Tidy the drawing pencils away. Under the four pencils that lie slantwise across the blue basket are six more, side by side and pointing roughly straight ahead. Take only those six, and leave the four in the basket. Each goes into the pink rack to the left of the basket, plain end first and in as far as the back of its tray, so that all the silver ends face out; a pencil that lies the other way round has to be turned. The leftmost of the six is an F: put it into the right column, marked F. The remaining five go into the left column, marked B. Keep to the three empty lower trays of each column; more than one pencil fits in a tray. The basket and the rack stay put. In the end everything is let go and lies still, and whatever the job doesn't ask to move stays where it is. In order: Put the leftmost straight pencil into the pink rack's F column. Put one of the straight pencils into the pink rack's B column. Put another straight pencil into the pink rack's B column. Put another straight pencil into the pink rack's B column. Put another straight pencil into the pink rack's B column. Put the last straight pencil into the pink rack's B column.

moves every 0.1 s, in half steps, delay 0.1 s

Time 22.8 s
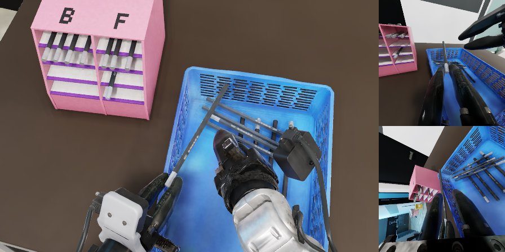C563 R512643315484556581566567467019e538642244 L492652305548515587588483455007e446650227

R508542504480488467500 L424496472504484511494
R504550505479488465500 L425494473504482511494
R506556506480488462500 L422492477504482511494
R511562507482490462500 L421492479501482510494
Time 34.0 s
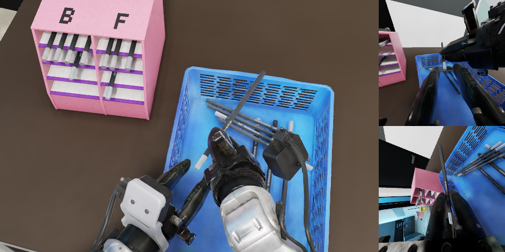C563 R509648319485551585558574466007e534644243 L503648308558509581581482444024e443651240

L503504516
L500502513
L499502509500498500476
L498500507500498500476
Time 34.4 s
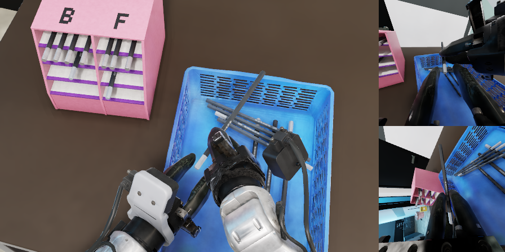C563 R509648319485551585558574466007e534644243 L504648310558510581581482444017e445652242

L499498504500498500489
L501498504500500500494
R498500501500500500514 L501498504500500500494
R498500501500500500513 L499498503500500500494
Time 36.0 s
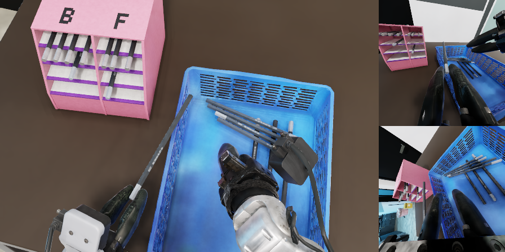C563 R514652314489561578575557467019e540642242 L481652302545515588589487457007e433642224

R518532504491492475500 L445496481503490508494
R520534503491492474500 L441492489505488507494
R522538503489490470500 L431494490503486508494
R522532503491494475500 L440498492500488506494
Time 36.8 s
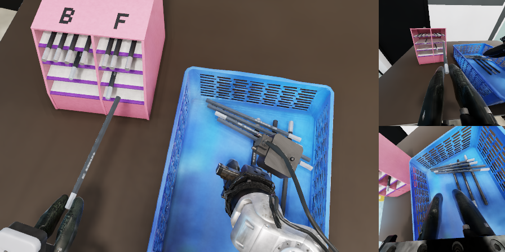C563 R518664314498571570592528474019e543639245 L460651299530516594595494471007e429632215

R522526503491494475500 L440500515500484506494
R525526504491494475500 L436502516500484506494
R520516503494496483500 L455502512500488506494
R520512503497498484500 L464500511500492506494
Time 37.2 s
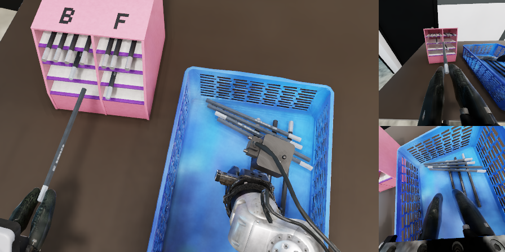C563 R520669314504575566596515478019e544638247 L451651301522516596598496479007e428631215

R518510504497498486500 L466498512499492504494
R520510503497500486500 L464500511499492504494
R518508504498500488500 L467502509499492504494
R518504504499500490500 L473502507499492504494
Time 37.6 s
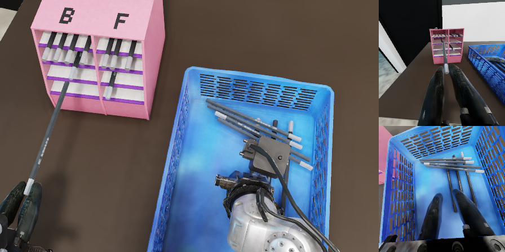C563 R521672313507576564598508481019e544637248 L447651303518516597598497482007e427631216

R517504507499500490500 L475500507499494504494
R517502507499500490500 L475502507499494504494
R517504507499500490500 L473502507499494504494
R515502505499500492500 L477502506499494504494
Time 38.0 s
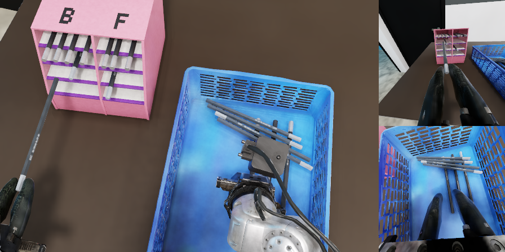C563 R522673313509577563599502483019e544637248 L443651305515516598599498486007e427631217

R515498505500502494500 L482500502499496504494
R513496506 L487500500
R511494507 L489500500
R511494507 L489502500
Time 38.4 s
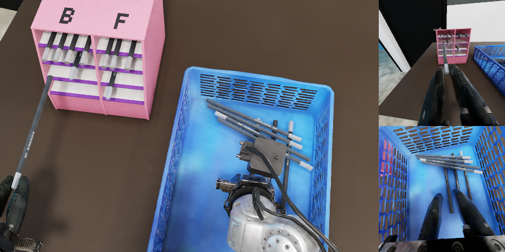C563 R522674313510578562599500484019e544636249 L443651305514515598599498486007e427632217

R511494507 L489502500
R508496506 L491502499
R508496504 L496500499
R505496502
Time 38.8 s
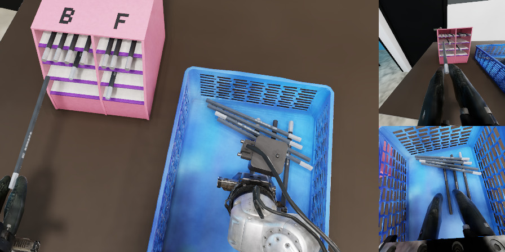C563 R523674313511577563599500483019e544636249 L442651305513516598599499487007e427631217

hold
hold
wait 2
R499520503 L499500509496500501494
R499540504501500502500 L498502520494502502494
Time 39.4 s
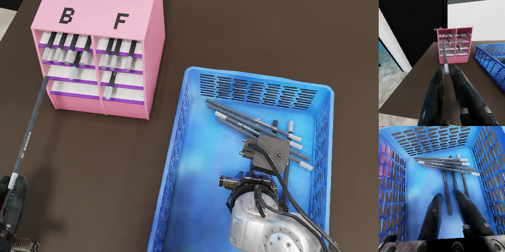C563 R524674314512577563598500482019e544636249 L441651305513516598599500487007e426631218

R503550501 L502500531
R499550496 L502502535
R499542496 L503506537496498499494
R499534496 L503506539
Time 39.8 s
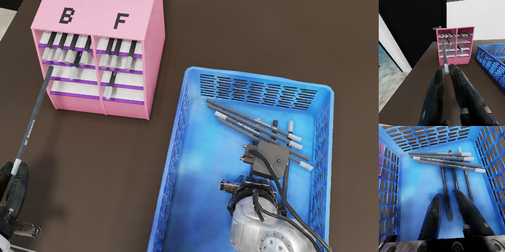C563 R524681315512577563598500482019e543637248 L442650312513518597599501486007e424633223

R499526496 L506510540494500500494
R496520495 L506510542
R496516495498500501481 L509512554494500500494
R498512494498500501481 L509512567492500501494
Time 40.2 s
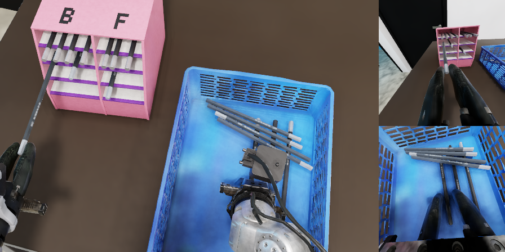C563 R525683315512576563598500482013e542638248 L443651319514520597599500486007e424635231

R497510492498500501494 L510512575492498501494
R495508493498500501494 L508514576490498501494
R495508493496498501494 L506514559492498501494
R495502493 L504514560492500501494
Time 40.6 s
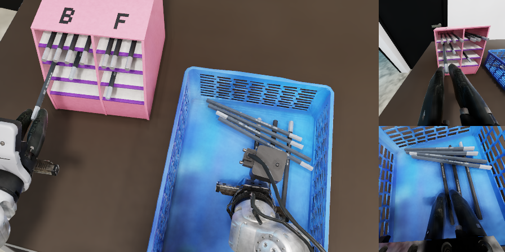C563 R525683315512576564598500481007e542638248 L445652332513522597599500486007e425638244

R495494493 L509512569
R495490493 L509508561
R499472498482502504494 L506512553
R501456502468502507494 L507510555
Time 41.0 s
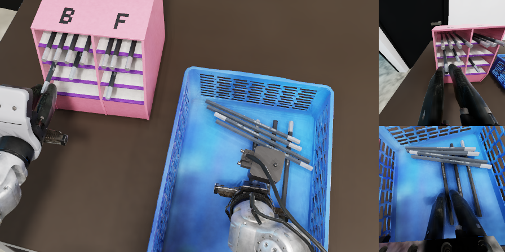C563 R524682314511578562599500483007e542637249 L446653343514525596599499486007e429639255

R501452502457500509494 L507506549
R498460494451500511494 L503506533
R493474462467502520494 L504504518
R489486432485504529494 L504502511
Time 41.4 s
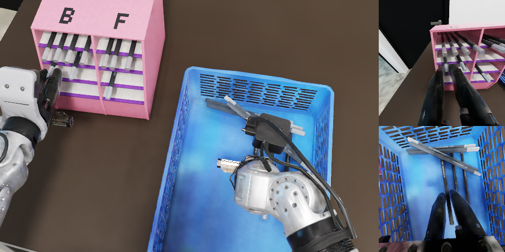C563 R524674314508592539598500481007e541630256 L447654350513525596599499486007e432639261

R484484444500502525494 L505500507
R485470476512490517494 L506500506
R490470489515484512494e507518476 L506500504
R494474496515476507494e509512482 L506500504
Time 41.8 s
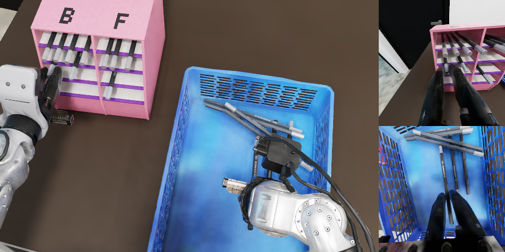C563 R523673305497592540598511483007e545634251 L447654351513525596599499486007e432639262

R495474504518472504494 L506500504
R501476508517470500494 L506500504499500503514
R498480505516470498494 L503500503498500501508
R496482501514468497494
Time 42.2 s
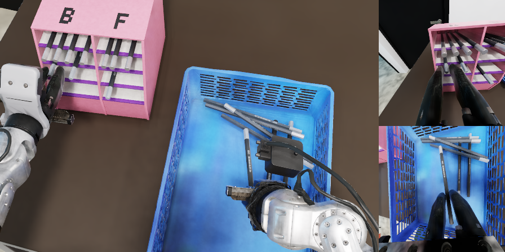C563 R522669305486587548599515502007e548634248 L448656351514528595599500486016e433639262

R494480502516466497494 L499490504
R494480500516466497494 L498490494
R494480500514468497494 L495490487
R494480500513468495494 L497486467502504499500
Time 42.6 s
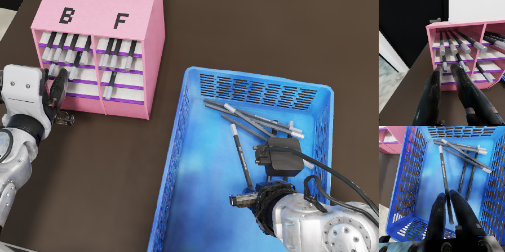C563 R522666305478583551597513520007e552632248 L448656350513527595599500486015e432639261

R494480500513468495494 L498482452501506497500
R495480498514468497494 L514480450502518495510
R496480499514468497494 L528478458502526493510
R494478500516468497494 L536480464502536493505
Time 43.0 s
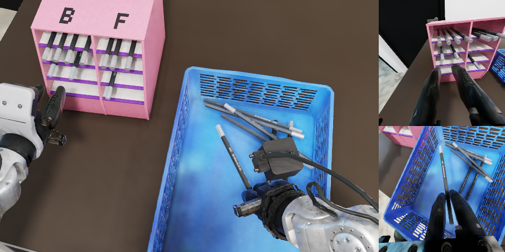C563 R521664304470581551591509540007e556628247 L448655342520528594598500479021e428638255

R494478500514468497494 L540484464500540494500
R494478500515468499494 L542486464500542494500
R496478501515468499494 L544486463500542494500
R496476501515468499494 L542488462499542492500
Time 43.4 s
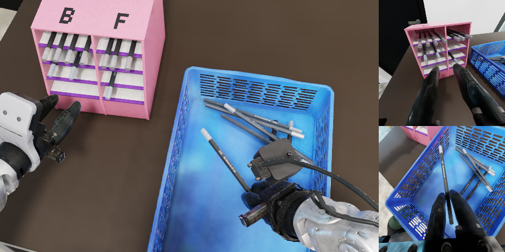C563 R520661303459577549580504559007e561623246 L457653335546528584588497453024e425635252

R496474499512468498494 L541488460497542492500
R497474499512468498494 L538490459497542492500
R499476498512468498494 L536492458496542495500
R500476500512470498494 L535494456496542495500
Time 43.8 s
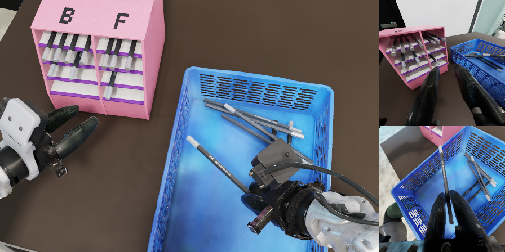C563 R520658302452575545569501573007e564619245 L464651329565526571575494434024e423633252

R500474500512468498494 L535494456496542495500
R502474499512470498494 L535492454495542493500
R506476500510470499494 L535492454495540493500
R504474501510470499494 L532492453495540493500
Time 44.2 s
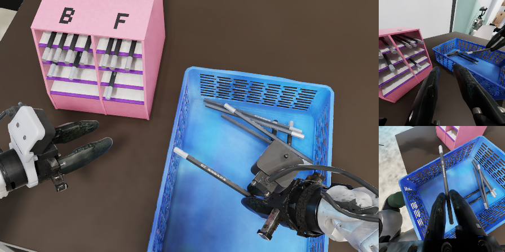C563 R519655300444574538552496585007e566616244 L470650321582526551554491416024e423632254

R507474502511470496494 L532490453495542493500
R507474502511470496494 L530490451496542495500
R507474502511470496494 L527492450494542496500
R508480506508480499494 L516496467497526497500
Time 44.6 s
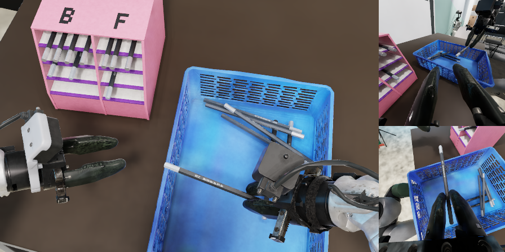C563 R518652298438573528534492594007e566613245 L477648312594523527530488405024e423631256

R508482506508484499494 L513498472497522497500
R508482506508484499494 L513498472497524497500
R506480506508482499494 L513496472497524497500
R507484508506490500494 L508500480497516497500
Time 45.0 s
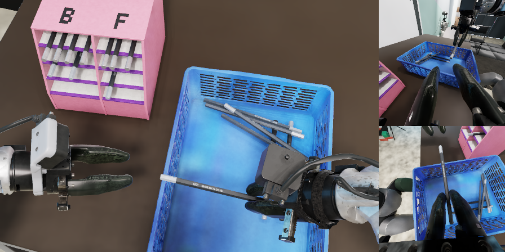C563 R519651298435573522521490597007e566612245 L480647306597522510513486402024e424631258

R506484506506492500494 L507500483497512499500
R505484507506492500494 L505498485497512499500
R505484507506492500494 L507498485497512499500
R505484509506492500494 L507498485497512499500
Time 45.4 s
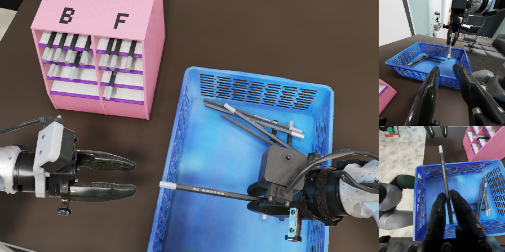C563 R519650297434573518514488598007e566611246 L482646303598521501504486401024e425631259

R505484507506492500494 L505498485497512499500
R505484507506492500494 L505498485497514497500
R505486507504496501494 L503498490497508497500
R503488509 L501500496
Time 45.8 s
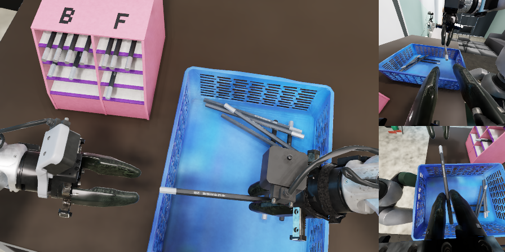C563 R519649297433573515508487599007e566611247 L483646301598520493496485401024e425631261

R503488509
R503488509
R503488509
R503490509
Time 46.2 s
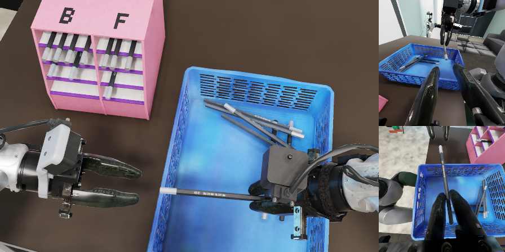C563 R519649297433573515507486599007e566611247 L483646300598520492495485401024e426631261

R503492508
R501496504
hold
hold
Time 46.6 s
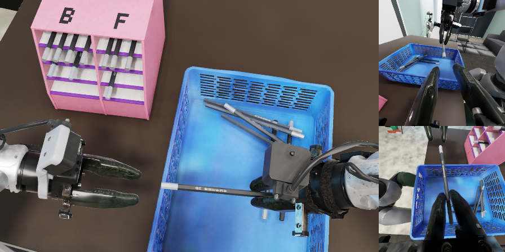C563 R520648298433573516508485599007e565611247 L483646300598520492495484401024e426631261

hold
hold
L524496502501502504500
L548492504501502508500
L556496502501502508500
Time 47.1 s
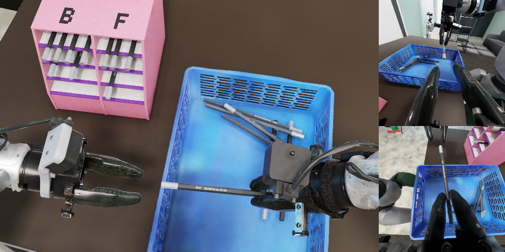C563 R520648298433573517508485599007e565611247 L485645301598520492495485401024e426631261

L547508496498502507500
L535510496
L527508497
L516506498
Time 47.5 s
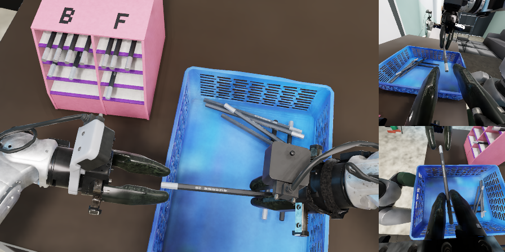C563 R520648298433573517508485599007e565611247 L493645301597522491495484401024e428632264

L510504499
L506504500503500503476
L504502501503500501476
L504502499503502501490
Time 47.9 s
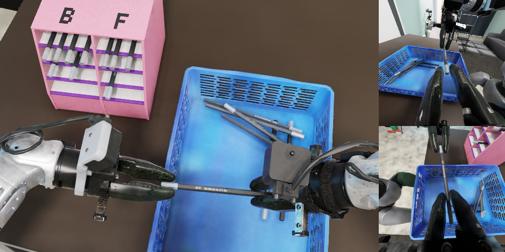C563 R520648298433573517508485598007e566611247 L494645300597522491495483402006e429632264

L504502499503502501494
R500500500500498500514 L503502501503500501494
R500500500500498500513 L502502499501500502494
R502492499500500500509 L498502501501498502494
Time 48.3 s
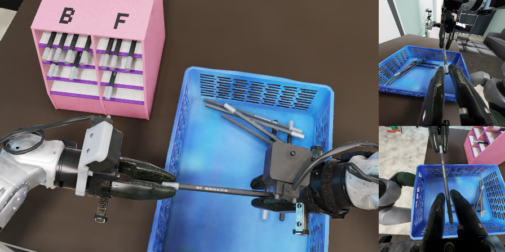C563 R520648298433573517508485599014e566610247 L495645300597523491495484401006e429633264

R506486498 L496502501500496500494
R511474496500504500500 L487508507502484499494
R515464495499506503500 L479510512504476499494
R513480500498516505500 L473506514506468498494
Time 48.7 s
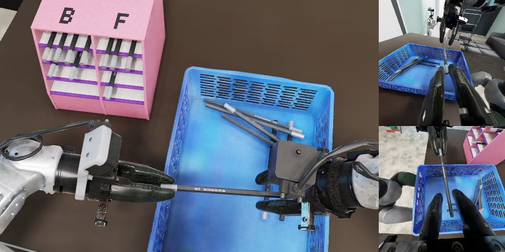C563 R522645298434573518509485598019e566609246 L493648300597524496500484401006e428633262

R509500507498526505500 L472502516508466497494
R507520513498538507500 L471500514509464497494
R507532514496544506500 L469500515511464496494
R506536517494544508500 L469500513511462496494
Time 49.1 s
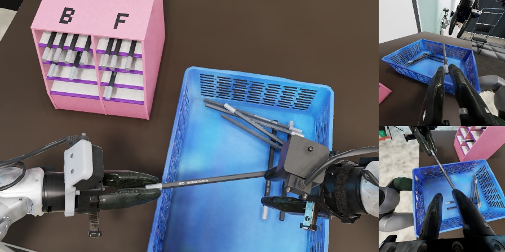C563 R523645299436571529527486595019e568609243 L488651302596524517521486403006e424633254

R507536519494544506500 L468500511509462497494
R507536519496544506500 L464502506510464499494
R507536519496546506500 L462502505510464499494
R507536519496546506500 L460502501510464499494
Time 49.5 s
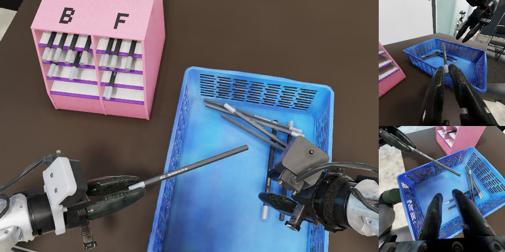C563 R525652303444570544552489585019e568614241 L482653303589522540543489410006e422634245

R507536519496544506500 L460502499508464499494
R509534518496544506500 L458502496507464502494
R509534518493544505500 L456504494507464502494
R509532518493544505500 L455502493507464502494
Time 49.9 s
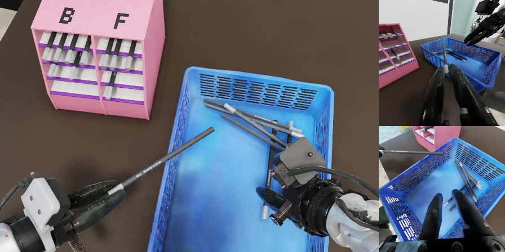C563 R526659307457569558576493565019e565620241 L474654302576520562564492424006e422634233

R510532516493546505500 L454504491507464502494
R514532514492546503500 L456504488505464502494
R512530515492546503500 L455504486504464505494
R511528513492546503500 L455504486504464505494
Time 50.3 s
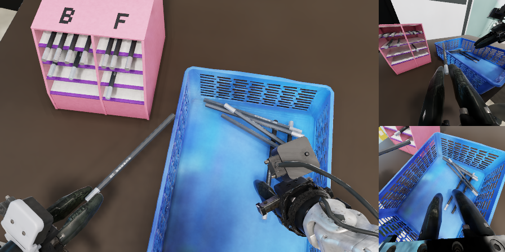C563 R527663310470570565589496545019e561626242 L467655301562519577578494438006e424633225

R512528511492546503500 L456504488503464503494
R512528509492544501500 L457506492503464503494
R511528507492544501500 L457508492501464504494
R511526502490542501500 L460510495501468504494
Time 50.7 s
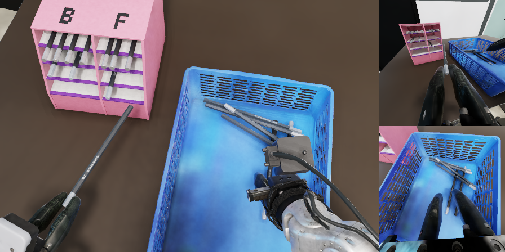C563 R528667313488572569598499518019e555632244 L459656300542518589591497458006e427633218

R508524499492536501500 L465510497501472504494
R506520498494528500500 L472510499499478503494
R503516497496522499500 L478512499497482503494
R501514497496518501500 L485514499497484503494
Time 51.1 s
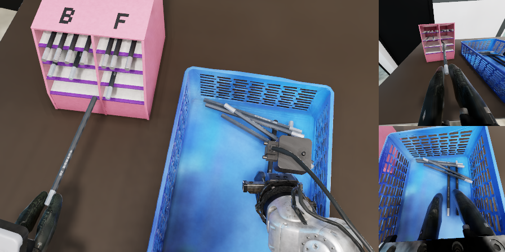C563 R530670314503574567600499496019e549636245 L452656301526516595597499474006e431635215

R499512496496516501500 L487512500499486503494
R499512496496516501500 L487512500498488501494
R496512495496516501500 L485514499496488501494
R496512495498510501500 L489514498496490501494
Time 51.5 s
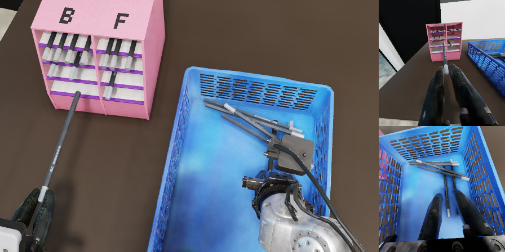C563 R531672314511576564599500483019e546638246 L449657303516515598599499484006e432636216

R494508496 L496512495496494501494
R494506496 L500510494
R492504496 L501510491
R490504497 L502508493
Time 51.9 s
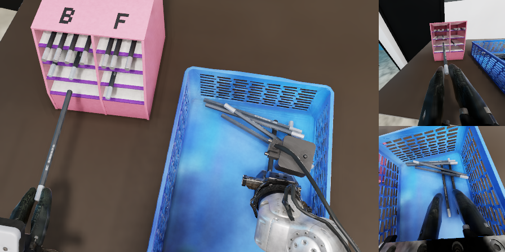C563 R531672314512576564598500481019e545638246 L448657303513515598599499487006e433637216

R490504497 L502508493
R490504497 L502506493
R493504498 L501504496
R496502499 L501502497
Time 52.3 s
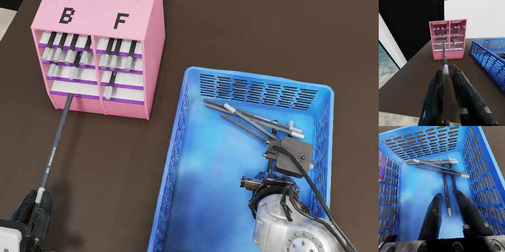C563 R531673313512576564598500481019e545638246 L448658303513516598599500486006e433637215

hold
hold
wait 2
R500520500498502501500 L503500508
R500542500494502502500 L505502513
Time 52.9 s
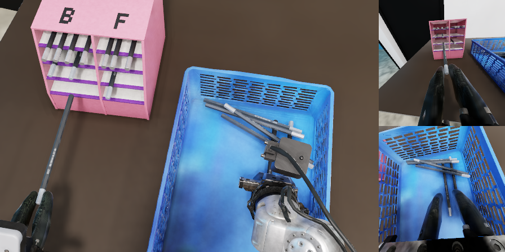C563 R530673313512576564598500482019e545639245 L449658303513517598599500486006e433637216

R504550499 L507502525
R504546501 L508502533498500501494
R504536501 L505506538
R503528501 L503508539494498500494
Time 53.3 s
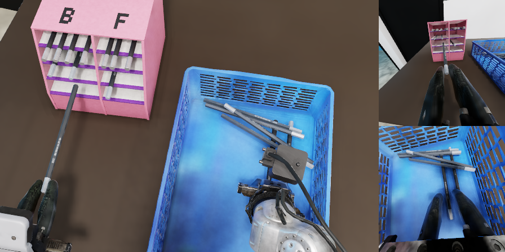C563 R531681313512578562598500481019e544639245 L450658307514516598599500486006e433639219

R502520499 L502508542494498500494
R502514499 L503508544494498500494
R500508500499500498481 L503510556493500498494
R501508496499500498481 L505512568493500498494
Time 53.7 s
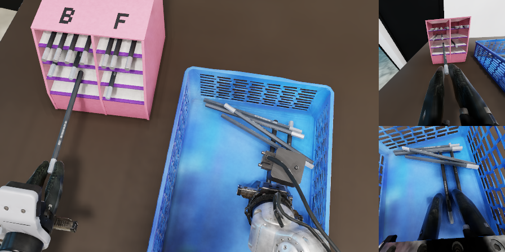C563 R531683314513577563598500480013e543640245 L451659315513518597599501486006e432643227

R498508494497498499494 L506512576491498499494
R498508494498498501494 L506510578492498501494
R498508494496498501494 L503510563492498501494
R496500495 L503512563492498501494
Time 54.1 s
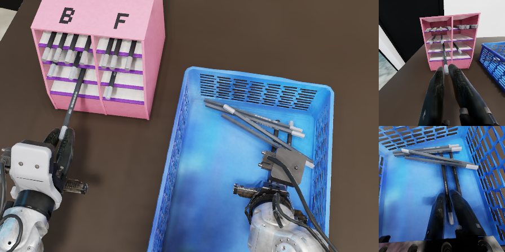C563 R531683314513576563598500480007e543640245 L453659328513521597599500486006e434646240

R498492494 L506510570
R498488494 L503506563
R501472497482500504494 L500508555
R503454503468502507494 L501506557
